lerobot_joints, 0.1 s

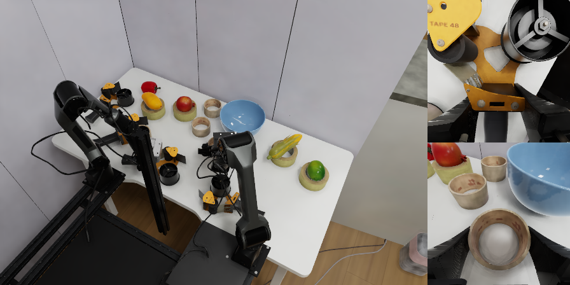R joints 48 124 -48 25 -41 -10, 357 2 38, 73 42 -54, 49 -87 -1, 83. L joints -26 81 -15 -27 18 60, 147 202 36, 11 -21 -97, -88 -47 1, 54. Camera -435 -399 1144, 56 30 -77, 48 -88 1
{"right_j1.pos": 47.5, "right_j2.pos": 123.8, "right_j3.pos": -47.9, "right_j4.pos": 25.2, "right_j5.pos": -40.9, "right_j6.pos": -10.3, "right_grip.pos": 84, "left_j1.pos": -26.2, "left_j2.pos": 81.4, "left_j3.pos": -14.8, "left_j4.pos": -26.6, "left_j5.pos": 17.6, "left_j6.pos": 60.4, "left_grip.pos": 54}

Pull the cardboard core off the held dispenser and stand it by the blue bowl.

{"right_j1.pos": 47.3, "right_j2.pos": 124.8, "right_j3.pos": -48.1, "right_j4.pos": 23.9, "right_j5.pos": -41.5, "right_j6.pos": -10.3, "right_grip.pos": 66, "left_j1.pos": -26.2, "left_j2.pos": 81.4, "left_j3.pos": -14.8, "left_j4.pos": -26.5, "left_j5.pos": 17.6, "left_j6.pos": 60.4, "left_grip.pos": 30}
